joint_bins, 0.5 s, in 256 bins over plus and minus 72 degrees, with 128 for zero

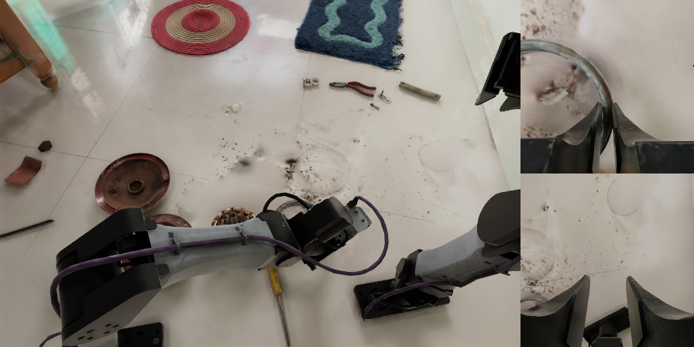R joints -33 87 111 -79 0 0, 265 -481 320, 47 -30 -83, -54 -84 -1, 38. L joints -75 114 75 -13 -1 -2, 122 -153 47, 17 -59 -79, -96 -29 1, 10. Camera -58 17 704, 52 -9 -85, -17 -99 0

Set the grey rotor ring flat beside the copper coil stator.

128 128 128 128 128 128 114 128 133 123 136 129 128 0
